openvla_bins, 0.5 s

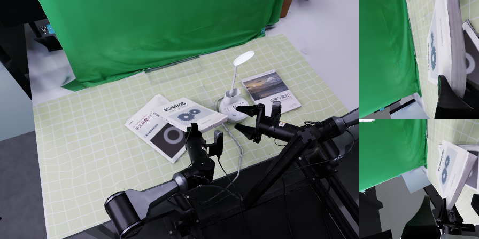R 205 -6 926, -80 -28 53, 7 83 55, 67. L 39 45 962, -14 -47 87, 2 88 48, 18. Camera 1040, 0 -51 -86

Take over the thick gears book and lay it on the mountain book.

128 128 128 128 128 128 168 128 128 127 129 128 128 0
